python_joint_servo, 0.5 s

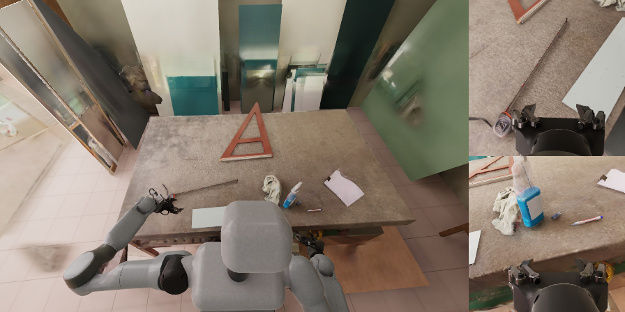R joints 52 -67 -117 128 46 -25 -1, 263 -419 96, 72 -4 -69, -14 -99 -9, 82. L joints 97 -4 -46 -104 -43 26 34, 425 379 164, 42 -37 -83, -75 -66 -8, 83. Camera -91 5 1337, 62 0 -79, -1 -100 -1
right.servo_j([0.900, -1.165, -2.037, 2.230, 0.807, -0.429, -0.023])
right.gripper.move(0.082)
left.servo_j([1.692, -0.066, -0.794, -1.809, -0.757, 0.449, 0.599])
left.gripper.move(0.083)

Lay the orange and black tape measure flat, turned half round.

right.servo_j([0.966, -1.158, -2.103, 2.133, 0.908, -0.426, 0.143])
right.gripper.move(0.061)
left.servo_j([2.033, 0.549, -0.819, -1.519, -1.071, 0.228, 0.577])
left.gripper.move(0.061)
